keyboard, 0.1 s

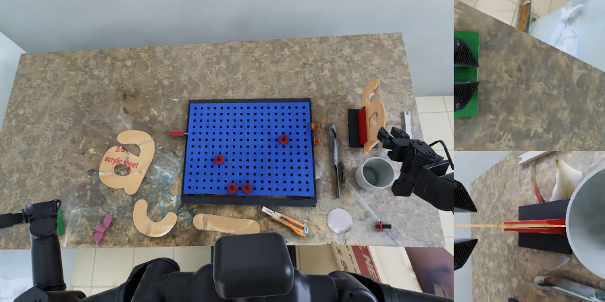R 462 912 325, 6 70 71, -100 0 8, 30. L -862 1083 24, -55 81 -17, -29 0 96, 16. Camera 1127, -9 95 28, 100 9 0

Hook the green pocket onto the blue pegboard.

R> x1 L> a1 x16
